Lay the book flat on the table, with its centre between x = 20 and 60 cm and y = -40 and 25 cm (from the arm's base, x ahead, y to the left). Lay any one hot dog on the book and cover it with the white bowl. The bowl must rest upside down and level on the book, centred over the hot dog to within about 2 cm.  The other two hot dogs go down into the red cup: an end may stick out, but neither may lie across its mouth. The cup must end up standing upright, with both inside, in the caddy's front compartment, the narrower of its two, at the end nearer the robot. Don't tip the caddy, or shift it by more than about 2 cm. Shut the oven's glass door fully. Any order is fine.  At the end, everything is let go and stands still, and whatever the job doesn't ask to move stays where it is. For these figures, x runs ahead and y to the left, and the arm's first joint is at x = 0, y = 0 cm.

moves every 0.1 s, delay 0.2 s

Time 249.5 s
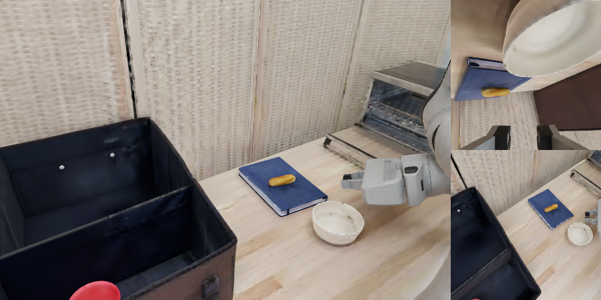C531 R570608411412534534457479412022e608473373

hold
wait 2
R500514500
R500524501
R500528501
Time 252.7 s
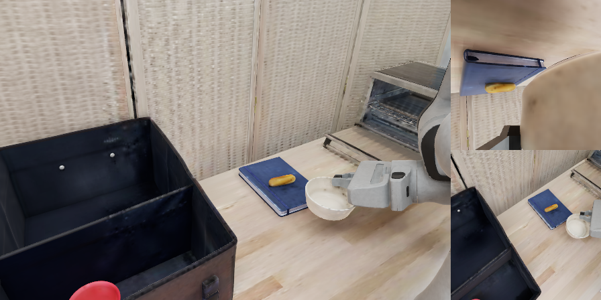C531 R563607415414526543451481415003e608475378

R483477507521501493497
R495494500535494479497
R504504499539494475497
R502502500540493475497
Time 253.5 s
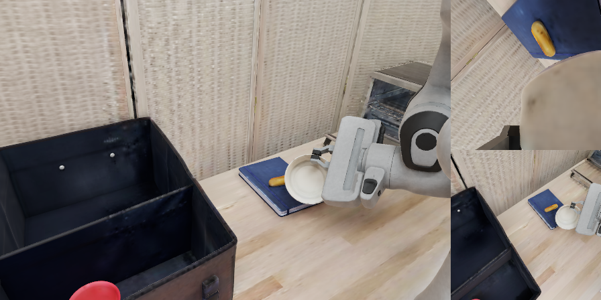C531 R553596419416516552472570434003e600471369

R500499499539493475497
R500499499539493475497
R500499499539493475497
R500500499540493475497
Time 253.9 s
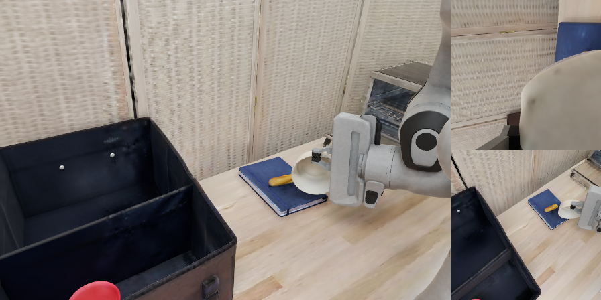C531 R553596419416516552511599488003e600471369

R501500499540493475497
R501500499539493475497
R500500499539493475497
R500500499539492475497
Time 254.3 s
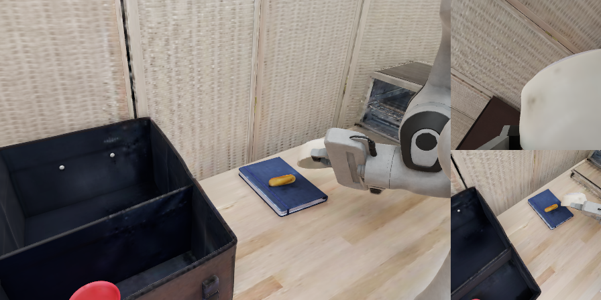C531 R553596419416516552544576548003e600471369

R500500500539493475497
R501500500539493475497
R500500499522496486497
R500500499504499498497
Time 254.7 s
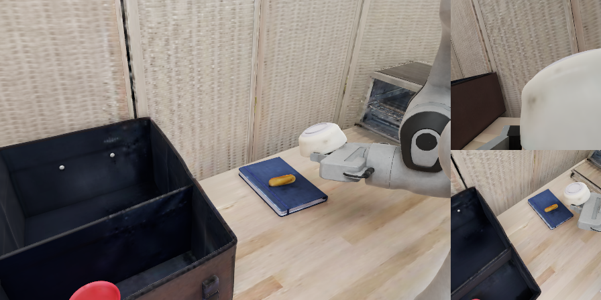C531 R553596419416516552554513583003e600471369

hold
hold
hold
hold
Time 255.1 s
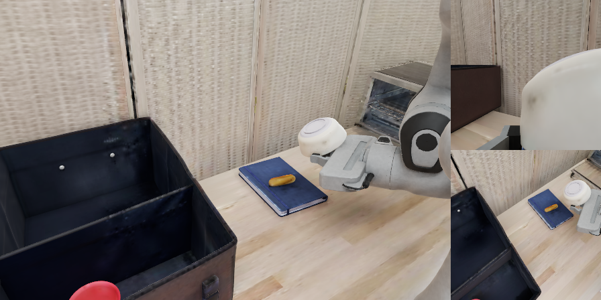C531 R553596419416516552553500585003e599471370

R489509505
R478518510
R471525512
R473523512
R476521512
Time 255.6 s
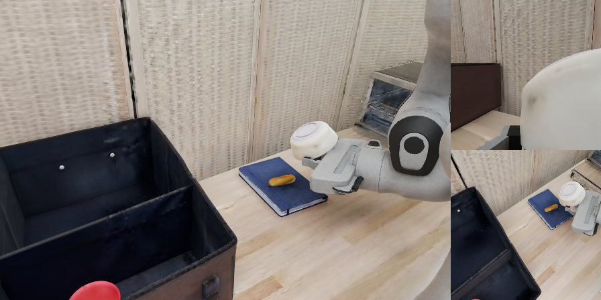C531 R547601421416515552552501585003e598475377

R474521512
R475523511
R479522509
R488513506
